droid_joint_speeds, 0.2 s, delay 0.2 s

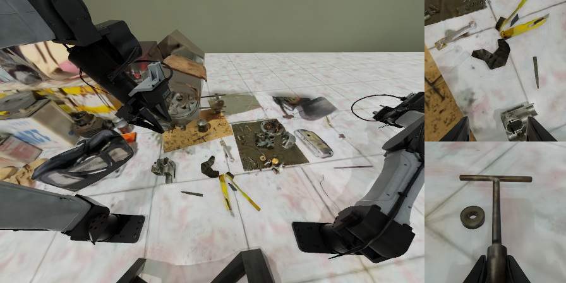R joints -47 166 144 -5 0 0, 510 -870 44, 61 -65 -45, -73 -69 0, 16. L joints -19 88 89 -86 33 79, 228 153 240, -10 -55 -83, -98 17 1, 44. Camera -13 4 464, 62 4 -78, 4 -100 -2

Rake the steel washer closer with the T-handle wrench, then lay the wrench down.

[-0.01, -0.75, -1.30, 0.39, -0.01, -0.01, 1.00, 0.00, 0.00, 0.00, 0.00, 0.00, 0.00, 0.55]
